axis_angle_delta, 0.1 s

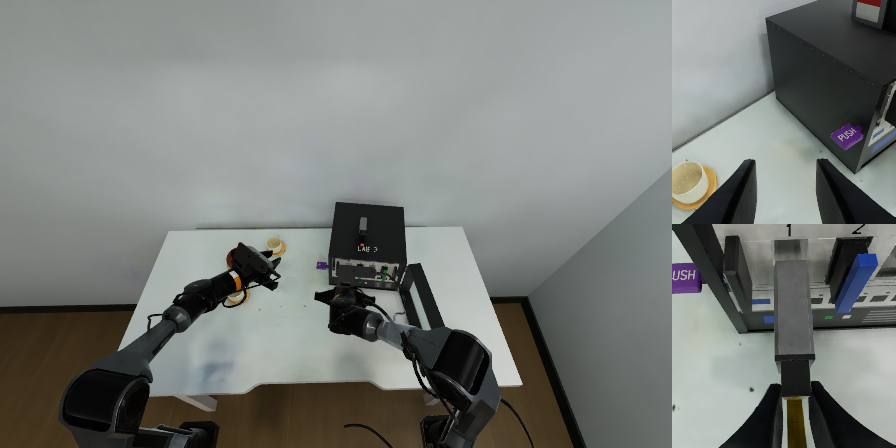R 352 -80 145, 63 -8 -77, -13 -99 1, 14. L 418 127 234, 71 -58 -39, -65 -76 -5, 29. Camera -51 -34 945, 64 -2 -77, -3 -100 1

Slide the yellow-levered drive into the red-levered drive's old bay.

right position: 0.8 -0.2 0.0; rotation: 0.52 -0.85 -0.06 0.4; gripper: 0.0
left position: 0.0 0.0 0.0; gripper: 3.0
